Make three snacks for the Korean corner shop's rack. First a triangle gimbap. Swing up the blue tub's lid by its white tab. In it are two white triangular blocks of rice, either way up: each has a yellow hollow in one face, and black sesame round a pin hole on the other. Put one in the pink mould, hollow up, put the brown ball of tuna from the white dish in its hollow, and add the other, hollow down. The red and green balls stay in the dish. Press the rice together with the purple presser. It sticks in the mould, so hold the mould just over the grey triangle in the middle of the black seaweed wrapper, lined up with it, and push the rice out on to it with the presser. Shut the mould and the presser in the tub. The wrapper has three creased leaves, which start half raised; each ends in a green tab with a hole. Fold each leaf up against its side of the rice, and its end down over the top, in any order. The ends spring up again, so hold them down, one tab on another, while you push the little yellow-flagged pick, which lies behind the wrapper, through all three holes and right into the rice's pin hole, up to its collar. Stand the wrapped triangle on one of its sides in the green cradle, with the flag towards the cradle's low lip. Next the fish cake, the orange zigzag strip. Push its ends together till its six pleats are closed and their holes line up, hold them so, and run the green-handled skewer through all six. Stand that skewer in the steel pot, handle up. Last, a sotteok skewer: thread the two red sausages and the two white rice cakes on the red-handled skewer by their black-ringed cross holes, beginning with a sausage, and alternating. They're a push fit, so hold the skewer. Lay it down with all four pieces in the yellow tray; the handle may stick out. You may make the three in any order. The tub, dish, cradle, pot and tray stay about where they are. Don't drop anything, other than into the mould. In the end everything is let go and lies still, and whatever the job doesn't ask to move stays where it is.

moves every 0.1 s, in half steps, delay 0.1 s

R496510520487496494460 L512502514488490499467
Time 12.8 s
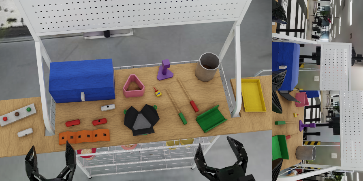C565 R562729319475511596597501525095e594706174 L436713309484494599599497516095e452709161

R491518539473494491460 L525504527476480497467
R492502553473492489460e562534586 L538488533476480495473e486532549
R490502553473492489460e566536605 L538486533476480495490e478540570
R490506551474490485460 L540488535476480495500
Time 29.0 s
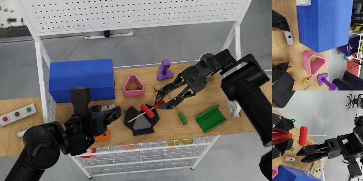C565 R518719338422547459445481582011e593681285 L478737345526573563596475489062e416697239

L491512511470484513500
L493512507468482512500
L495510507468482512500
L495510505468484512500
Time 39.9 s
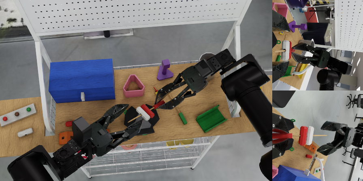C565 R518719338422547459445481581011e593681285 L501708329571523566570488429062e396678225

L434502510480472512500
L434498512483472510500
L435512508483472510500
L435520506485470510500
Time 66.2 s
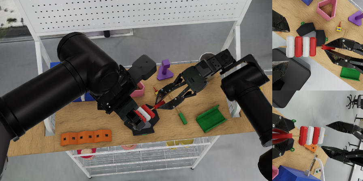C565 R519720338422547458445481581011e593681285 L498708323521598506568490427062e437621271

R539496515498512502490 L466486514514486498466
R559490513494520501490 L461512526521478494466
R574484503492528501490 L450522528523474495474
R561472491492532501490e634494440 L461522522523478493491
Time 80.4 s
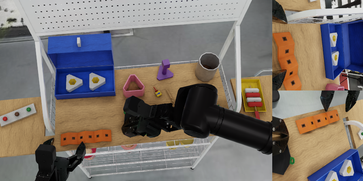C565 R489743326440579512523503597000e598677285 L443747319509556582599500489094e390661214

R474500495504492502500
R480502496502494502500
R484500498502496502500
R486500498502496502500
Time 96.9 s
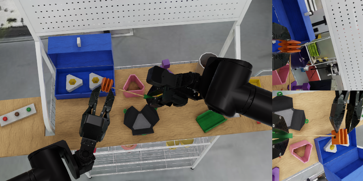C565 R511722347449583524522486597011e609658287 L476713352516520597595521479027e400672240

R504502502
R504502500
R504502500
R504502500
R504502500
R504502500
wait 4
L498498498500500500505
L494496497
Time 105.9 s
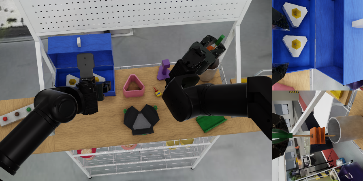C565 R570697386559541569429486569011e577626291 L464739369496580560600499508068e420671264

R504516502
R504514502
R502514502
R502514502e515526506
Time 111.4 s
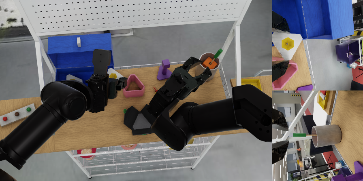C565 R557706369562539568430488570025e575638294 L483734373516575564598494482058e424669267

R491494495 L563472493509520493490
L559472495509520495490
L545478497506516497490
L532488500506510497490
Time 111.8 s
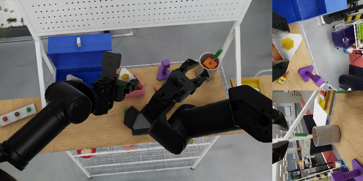C565 R555705368562539569429488570025e574636293 L495731370528571564594491468058e424670267

Re486490498 L526496501504508497490
Re484488498 L522502499502508496490
R496498502 L518500502504506498490
L514500504
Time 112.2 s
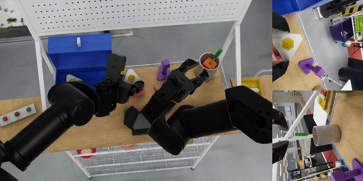C565 R555704368561538569429488570025e572635293 L499732370533569564592491462058e425670267

L516498500502504498490
L516496502504506497490
L516498504504506497490
L508498503
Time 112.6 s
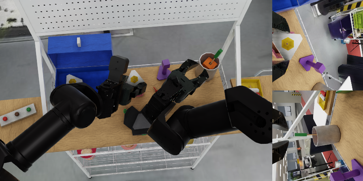C565 R555705367562538569429488570025e572635293 L502733369536568563591490459058e425671267

L502492504
L501488506
L501488506
L501488508
L501490508
L501490506
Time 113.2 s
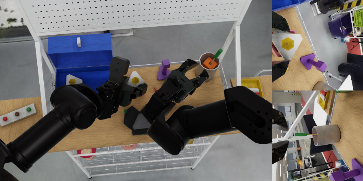C565 R555705368561538569429488570025e572635293 L503734369537568563590490458058e425672267

L502492504
L502494502
hold
hold
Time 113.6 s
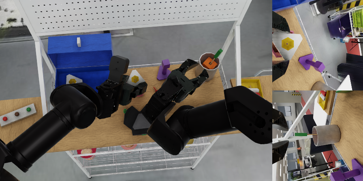C565 R555705368561538569429488570025e572635293 L503733369537567564590490458058e425672267

hold
L496504498500500504490
L493508495499498506490
L493512493499500506490
L497512494
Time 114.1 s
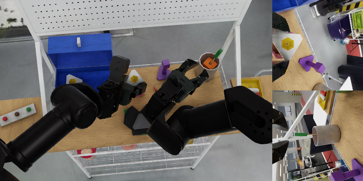C565 R555705368561538569429488570025e572635293 L502733369535568564591492459058e425671267

L495514495
L495516495
L489516493
L485514490
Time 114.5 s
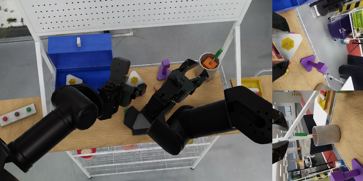C565 R555705368561538569429488570025e572635293 L502735369535568564591493458058e425672267

L489510493
L497514496491498509490
L498516496486498518490
L500510502485500522490
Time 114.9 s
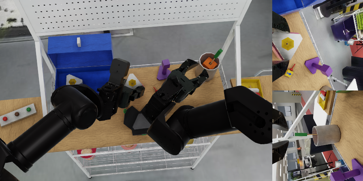C565 R555705368561538569429488570025e572635293 L500737367531572561591495459058e426671268

L496512503485500522490
L494512501490500513490
L490512497495500505490
L489512495498498502514
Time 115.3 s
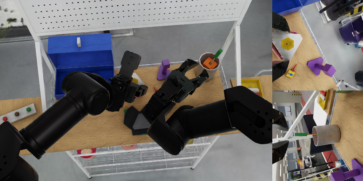C565 R555705368561538569429488570025e572635293 L502737368524579556591502458058e434667273

L500500500500500500514
L500500500500500500512
L500500500500500500505
hold
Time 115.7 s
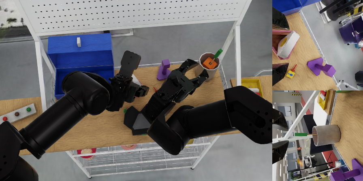C565 R555705368561538569429488570025e572635293 L501737368524579556591502459071e434666273

hold
hold
R486506498494490499505 L483478488500498500500
R472514497490478501505 L471454476500496500500
R474516495490478503500 L468448480500496500500
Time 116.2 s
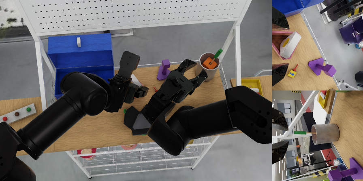C565 R553706368558540571426490566027e573634293 L499734367523579556592502460071e432666272

R474516495490480501500 L459478489500490500500
R472514495490478501500 L438504499500484500500
R470514494490476501500 L425518501498482500500
R472514495490476503500 L427518501498482500500
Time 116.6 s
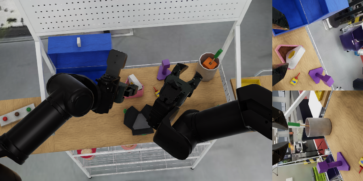C565 R547709367546545577416494554030e578633293 L489730365518579558595502468071e425665269

R470514494490476503500 L429516502498482500500
R474512495490478501500 L430518500498482500500
R472514495490478501500e538508499 L429516502498482498500e479522477
R474514495490478503500e543510497 L428518499498482498500e481522478
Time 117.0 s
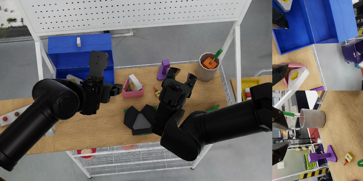C565 R541711367531551580408496539030e584632292 L475732366511579560598502480071e419666265

R475518493490478503500 L426518499498482500500
R473516493490478501500 L425518501498482500500
R474514495490478501500 L427518503498480500500
R476512497490478503500 L425518501498480500500
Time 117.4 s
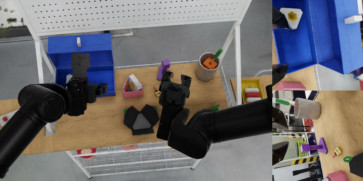C565 R536715366518557580403498523030e591632291 L460735367504580560600501493071e415669261

R476512495490478503500 L428518499498482500500
R474510495492478501500 L421518501498482500500
R474510495492478501500 L425518501498482500500
R470514496488472503500 L454512500498488500500e495512491
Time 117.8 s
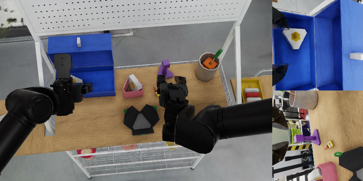C565 R530718365503563578400498506030e595631290 L446738367496580560600501505071e413670258

R466516498486468502500 L484506498e500512496
R466514500488468501500 L500504496
R466516498488468501500 L500504496
R468516500486468502500 L500504498
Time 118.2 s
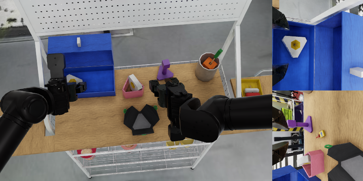C565 R521722363484570569402496482030e597629289 L442738368494580559600501509071e412671257

R468518500486468502500e500504500 L498504498
R469516502488472501500e494508503 L500504498
R472516499490476501500
R476512499492480501500
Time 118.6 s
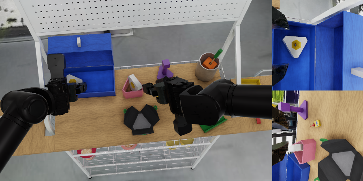C565 R514726362469576556408492461030e596629289 L442739367494580559600501509071e412671257

R488506501496490500500
R492506501498492500500
R488510497496488500500
R488512499494490499500
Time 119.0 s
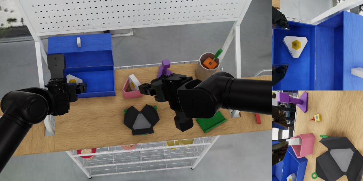C565 R511727362463578551413490453030e594629290 L442739367494581559600501509071e412671257

R490510501496490500500
R490510499496490502500
R490510499494490499500
R494508499496494500500
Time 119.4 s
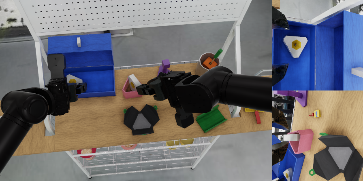C565 R508728362459580545417487446030e592629291 L442739367494581559600501509071e412671257

R498504502
R502504498
hold
hold
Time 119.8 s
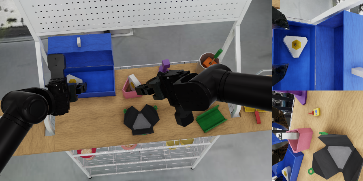C565 R507729362458580543418487445030e590630291 L442739367494581559600501509071e413671257

R493516509 L499516512
R486526516502500498500 L499530522
R484526516 L497534522
R490522515 L494526517
R495512509 L495514509
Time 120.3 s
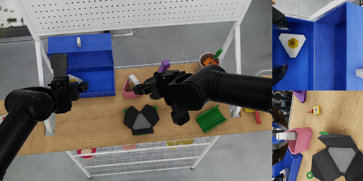C565 R505733364459580544418488445030e587633292 L442744371494580559600501508071e416672260

R495510505e502520504 L495510507
R495510507e502522504 L497512512
R495512507 L497512512
R495510507 L497510510
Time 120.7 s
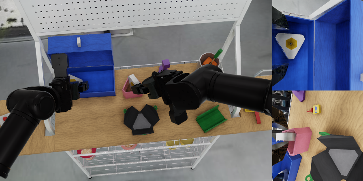C565 R504735366459580544417488445030e585636293 L442747373494581559600501509071e418673261

R492510503 L495508509
R494510503 L497510510
R494506503 L497506510
R496502502502500500480 L497500506500500498483
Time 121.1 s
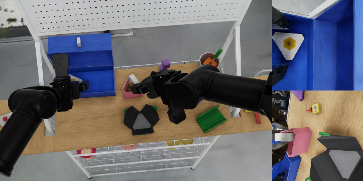C565 R503737367459580544417488445030e584638293 L442749374494581559600501509071e419674262

R498500500502500500480e510512501 L498496504500500498483
R500502498500500500484e510514501 L496496502500500500476
R500502498498500502491 L496498502500500500485
R500502498498500500491 L496498502502500500486
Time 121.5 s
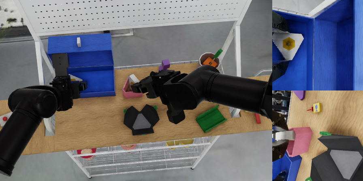C565 R502737367459579545418488445019e585640293 L442749375495581559600500508058e420674263

R502502498500500500491 L496498502502500500486
L498500500500500500486
hold
hold
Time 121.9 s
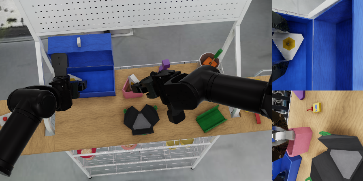C565 R502737367458579545418488445019e585640293 L441749375495581559600500508058e420673262

hold
hold
R502480502 L508458499
R505458505 L514416500500502500490
R509436507 L536420504506508499490
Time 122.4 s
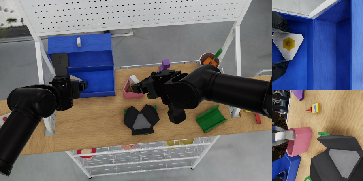C565 R503736367459580544418488445019e586638293 L443745374495581558600500508058e419672262

R513426508 L557456499506514497490
R514432504 L566484490502514496490
R531454492 L563486493504514497490
R551474480e567490482 L567488494504514497490
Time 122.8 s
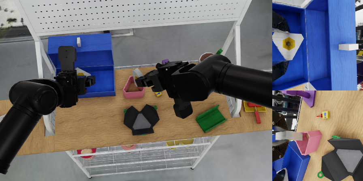C565 R507724367459580544418488445019e591632291 L454736374502579561600498499058e418670263

R564484473e575496479 L569490492504514498490
R530486481 L541492495502508498490e508514501
R530486481 L541494495502510498490e508516501
R549484476 L551492494504512498490
